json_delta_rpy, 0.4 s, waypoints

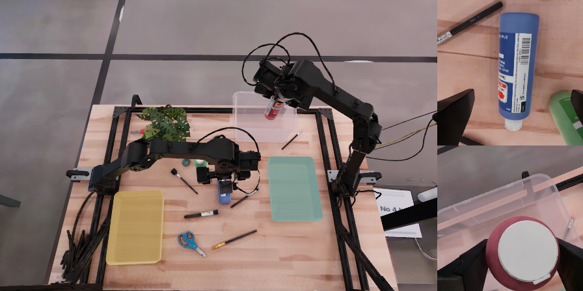R 253 -190 282, 50 -8 -86, -32 -94 -10, 48. L 9 3 109, 0 -1 -100, -11 99 -1, 80. Camera -296 18 1035, 43 0 -90, 1 -100 0

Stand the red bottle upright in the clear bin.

{"right": {"position": {"x": 54.7, "y": -35.1, "z": -67.3}, "rotation": {"roll": -4.5, "pitch": -3.2, "yaw": -24.1}, "grip": 0.05}, "left": {"position": {"x": 0.1, "y": -3.2, "z": -1.0}, "rotation": {"roll": 1.1, "pitch": 0.1, "yaw": -1.2}}}
